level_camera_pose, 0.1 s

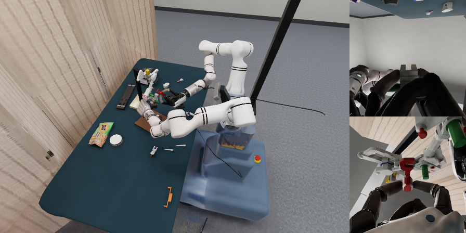R -78 758 813, -85 -51 14, -46 58 -67, 15, tips 14 96 114, 4 115 148, -8 77 94, -25 82 78, -43 76 77. L -133 870 841, 59 16 79, -80 -1 60, 24, tips 18 96 115, 44 117 141, 34 76 79, 51 74 70, 61 81 51. Camera 1053, 0 76 64, 100 0 0
R481690453415449514454558433015t500500500i500500500m500500500r500500500l500500500 L467718460559516579420499560024t500500500i500500500m500500500r500500500l500500500

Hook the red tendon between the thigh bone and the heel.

R477689455416448513454558433000 L467718460559516579420499560014i500499500
